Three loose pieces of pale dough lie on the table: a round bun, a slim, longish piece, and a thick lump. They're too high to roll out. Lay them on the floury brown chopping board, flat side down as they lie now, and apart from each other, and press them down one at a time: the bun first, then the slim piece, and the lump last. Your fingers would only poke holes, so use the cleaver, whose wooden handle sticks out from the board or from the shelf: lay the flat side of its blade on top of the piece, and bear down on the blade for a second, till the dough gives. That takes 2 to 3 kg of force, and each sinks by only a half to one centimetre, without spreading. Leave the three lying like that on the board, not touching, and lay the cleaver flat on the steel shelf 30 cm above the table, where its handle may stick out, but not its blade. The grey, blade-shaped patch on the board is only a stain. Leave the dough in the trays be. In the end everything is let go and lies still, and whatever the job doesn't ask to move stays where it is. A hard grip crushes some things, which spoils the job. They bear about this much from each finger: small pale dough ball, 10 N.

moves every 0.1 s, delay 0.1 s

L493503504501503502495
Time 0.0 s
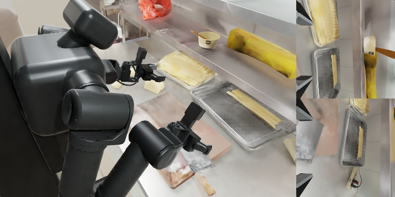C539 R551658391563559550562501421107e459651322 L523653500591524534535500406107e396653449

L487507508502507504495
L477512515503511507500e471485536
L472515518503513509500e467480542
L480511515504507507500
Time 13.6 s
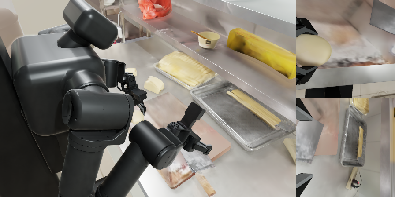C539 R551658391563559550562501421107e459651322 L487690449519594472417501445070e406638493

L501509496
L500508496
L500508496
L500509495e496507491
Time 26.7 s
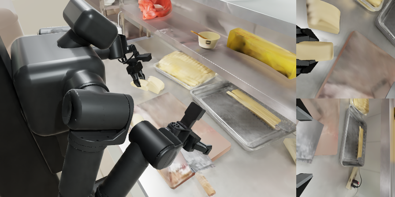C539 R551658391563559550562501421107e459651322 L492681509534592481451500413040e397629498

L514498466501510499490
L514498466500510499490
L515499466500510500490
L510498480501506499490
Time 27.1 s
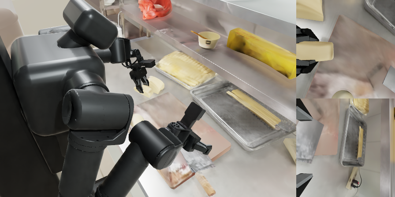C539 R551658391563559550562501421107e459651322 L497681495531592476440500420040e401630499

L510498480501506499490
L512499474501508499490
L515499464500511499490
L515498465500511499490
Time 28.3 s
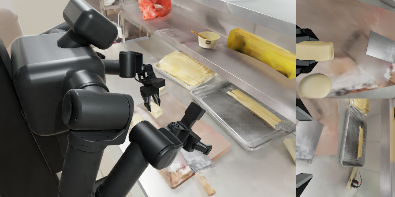C539 R551658391563559550562501421107e459651322 L509686463522592467418500443040e418636496

L503508500
L502509500
L502508499
L501507499
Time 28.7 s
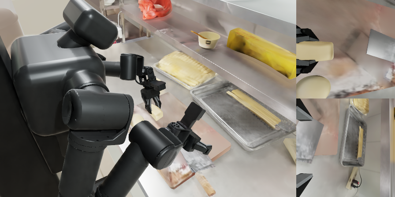C539 R551658391563559550562501421107e459651322 L510689462522592468417500444040e419637495

L501507500
L501507500
L501504500
L502501501500501500527
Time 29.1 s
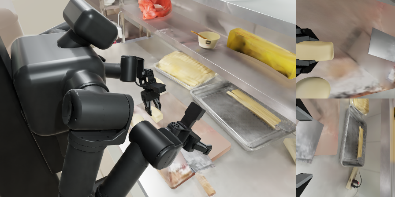C539 R551658391563559550562501421107e459651322 L509691462522592468417500444040e419638494

L502500501500501500527
L502500501500500500519
L501500501501500500505
hold
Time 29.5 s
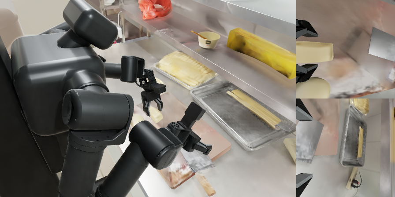C539 R551658391563559550562501421107e459651322 L510692462522592468417500444065e419638494

hold
hold
L500499500
L500498500
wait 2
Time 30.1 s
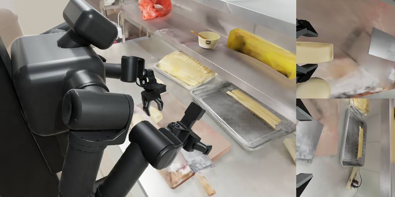C539 R551658391563559550562501421107e459651322 L510691462522592468417500444066e419638494

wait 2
L499488504
L497476507
L499475520500497499540
L498480530500496499540
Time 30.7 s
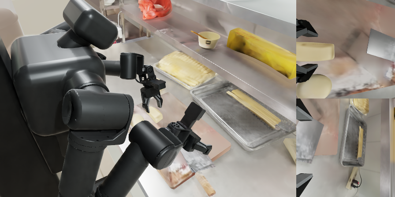C539 R551658391563559550562501421107e459651322 L509684465522592468417500444077e418635497

L497484535500495499529
L498492535500495499510
L498499536500495500500
L497503539500494501500
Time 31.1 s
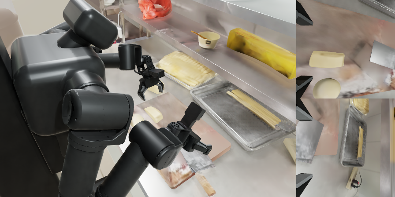C539 R551658391563559550562501421107e459651322 L508680479525592469421501438107e415632500

L498503526500496500500
L499503525501496500500
L498504531500495500500
L498504539500494500500
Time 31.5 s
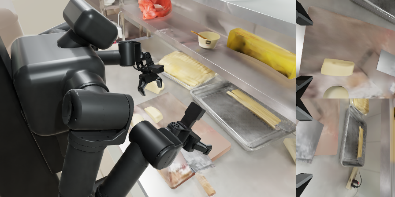C539 R551658391563559550562501421107e459651322 L508681490527592471425501434107e412630501

L498504526500496501500
L498504525500496500500
L499503531500495500500
L497504540501493500500
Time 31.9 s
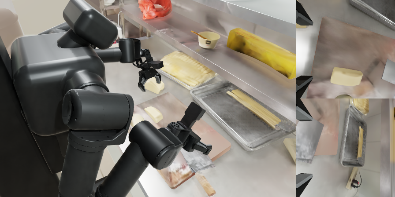C539 R551658391563559550562501421107e459651322 L507683502528592473429500429107e411628503

L499502525500496500500
L499502525500496500500
L499503531500496500500
L498503539500494500500
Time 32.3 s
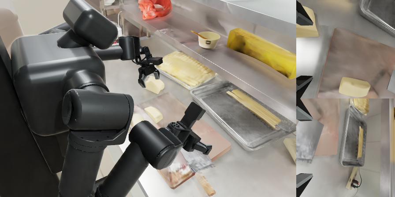C539 R551658391563559550562501421107e459651322 L507684513530592474434501425107e411627504

L499501526500496500500
L499501524500496500500
L499502527500496500500
L499502528500495500500
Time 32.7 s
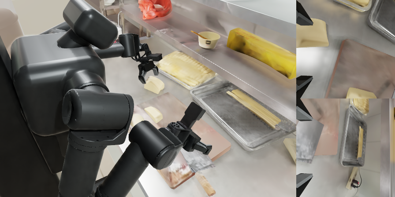C539 R551658391563559550562501421107e459651322 L506685525531592476438501421107e413626505

L500502523500496500500
L500501515
L500501512500498500500
L500502511
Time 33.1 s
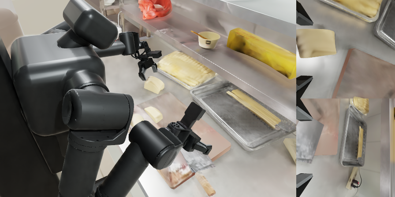C539 R551658391563559550562501421107e459651322 L506685532532592478442501419107e414625506

L501502509
L500501507499499500500
L500501507
L500501507500498499500
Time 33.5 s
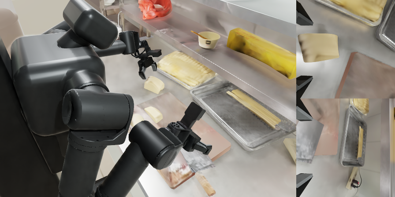C539 R551658391563559550562501421107e459651322 L505685536532592478443500418107e416625506

L501501507
L500502505
L501501502
hold
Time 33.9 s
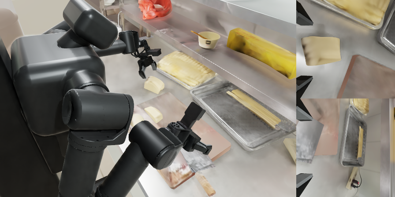C539 R551658391563559550562501421107e459651322 L506685538533592479444501417107e416625506

hold
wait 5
L504511497
L508522495500499500500
L508526493
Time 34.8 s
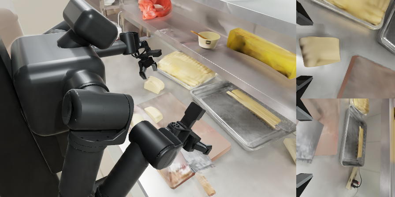C539 R551658391563559550562501421107e459651322 L507690537533592479444501417107e418626505

L507521495
L506516497
L505512497
L504510498
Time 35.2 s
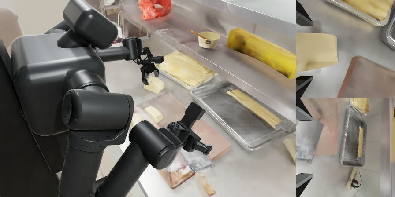C539 R551658391563559550562501421107e459651322 L510697535533592479445501417107e422629503

L503508499
L502507499
L502507499
L502506499
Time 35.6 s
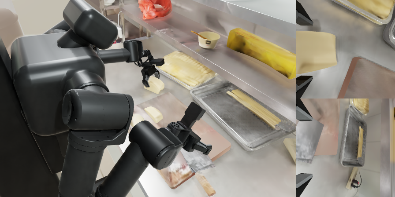C539 R551658391563559550562501421107e459651322 L511700534533592479444501417107e423630502

L501502500500500500460
L501499500500500500460
L500498500500500500467
L500499500500500500481
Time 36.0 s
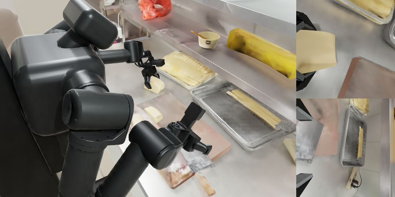C539 R551658391563559550562501421107e459651322 L511700534533592479444501417084e424630502

L500498500500500500482
L500497500500500500482
L500497500
L500498500
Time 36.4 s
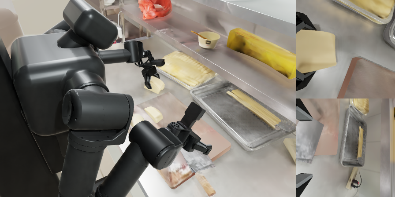C539 R551658391563559550562501421107e459651322 L511700534533592479444501417083e424630502

hold
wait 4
L501488497
L502477494
L509465486501502499490
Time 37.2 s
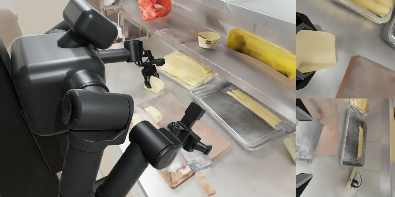C539 R551658391563559550562501421107e459651322 L511696533532592478444500417082e423629502

L512460477501503499490
L515469470500505499490
L515481470501506499490
L514488471501506499490
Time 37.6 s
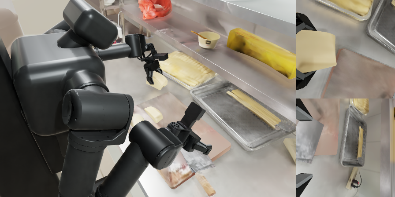C539 R551658391563559550562501421107e459651322 L515684522531592477440500420082e422628503

L516492468500507499490
L516495467500507499490
L516497468500507499490
L516498468500507500490
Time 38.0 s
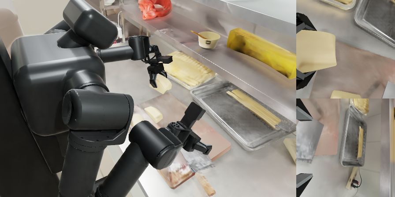C539 R551658391563559550562501421107e459651322 L521683509529592474433500426082e425630502

L516498467500508500490
L516497467500508499490
L516498468500507499490
L517498466500507499490
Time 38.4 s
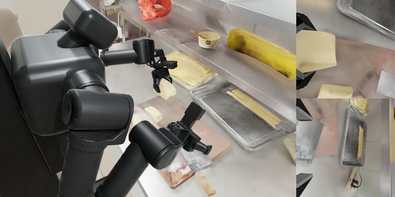C539 R551658391563559550562501421107e459651322 L526683497526592471426500433081e431631499

L516498467500507499490
L515501470500507499490
L513505474501506499490
L511506477501505499490
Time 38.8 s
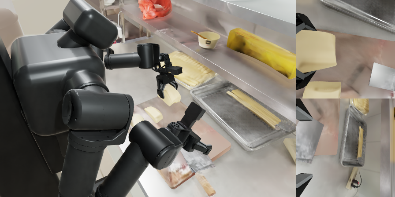C539 R551658391563559550562501421107e459651322 L531684484523592469420500441081e436633496

L510505482500504499490
L508502489
L505505495
L504507498
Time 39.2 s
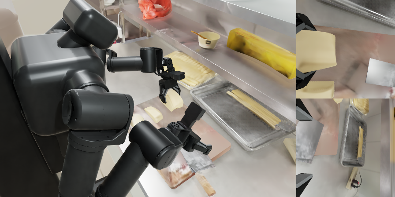C539 R551658391563559550562501421107e459651322 L533686479523592468418500443081e438634494

L503508497
L503508497
L502508497500501500490
L502507498
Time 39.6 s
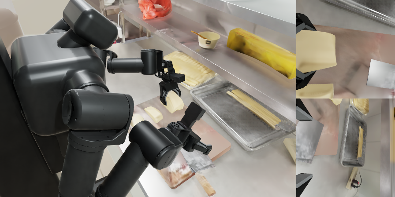C539 R551658391563559550562501421107e459651322 L534689479522592468417500444081e439635493

L502506498
L502504498500501500526
L502501498500501500526
L502500499500500499520
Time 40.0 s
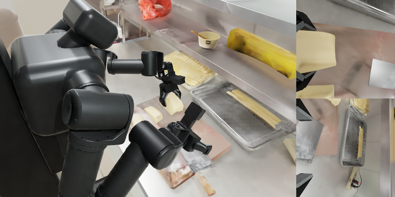C539 R551658391563559550562501421107e459651322 L534691478522592468417500444101e439635493

L501501499500500500505
hold
hold
hold
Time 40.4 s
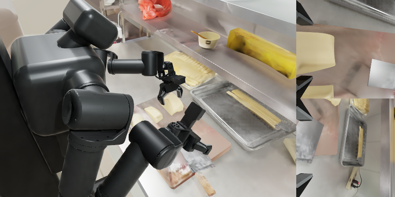C539 R551658391563559550562501421107e459650321 L534691478522592467417500444106e439635493

hold
L500499500
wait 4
R500502496499498497460 L499491502
R500505493497495493460 L498482503
R498512487495493490460 L498472507
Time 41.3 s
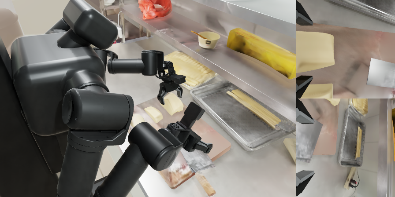C539 R552657390565556552564497423079e457647315 L534687478521592467417500445106e439634494

R496515485494491489468 L497466508
R494515488494494494481e495472459 L499474507
R496514488495494493491e498472465 L495475504
R499510486495492488500 L489470502
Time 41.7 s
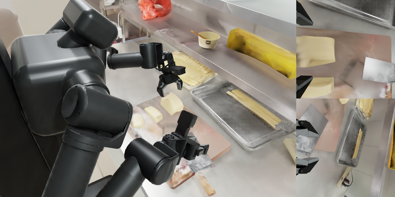C539 R552660386568548556570482431048e454636299 L532676480521592467417499445106e438632497

R497514487495494493500 L493476503
R496514487495494493500 L487484495499501498460
R499510486494492488500 L475488487498502498460
R497513488495494493500 L479493490499501499460e481495509
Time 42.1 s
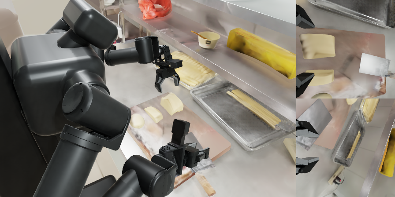C539 R551663381569542560572466440048e453627290 L526668477523591466416501446078e434630500

R498512488496494493500 L478497488498501499462e481495509
R500510486495492488500 L473496485498502499475
R499511487495495492500 L478498488499502500487
R499511487495495492500 L478498487499502499500
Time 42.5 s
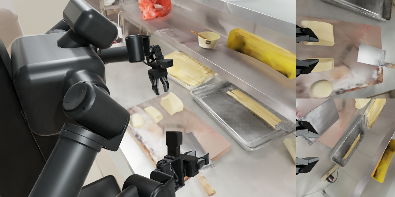C539 R551667376568537563572454449048e453621285 L517666472523590463415500448041e425629502

R499509486495492488500 L473497484498502498500
R499511487496494492500 L478498488
R500511487496495492500 L478498488498501500500
R500509486495493488500 L473497484497501499500
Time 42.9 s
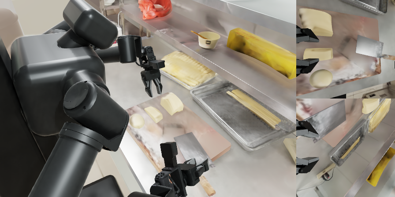C539 R551669372567530568569440459048e455618283 L508665466524589460414501450041e417630502

R500510488495494492500 L478499487
R500510488496494492500 L477499487499502500500
R500509487495492488500 L472497484498502499500
R501509488496495492500 L478498487
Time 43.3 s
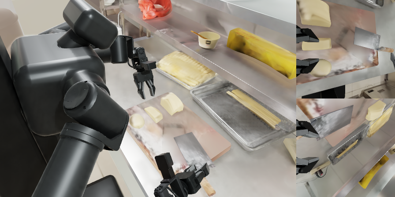C539 R550673367564524573562428470048e459617281 L498663460524587457412501452041e409629501

R502508488496495491500 L477498487498501500500
R501508487495492488500 L472497484498502499500
R502508488496494492500 L478498487
R502508488496494490500 L482499490499501500500
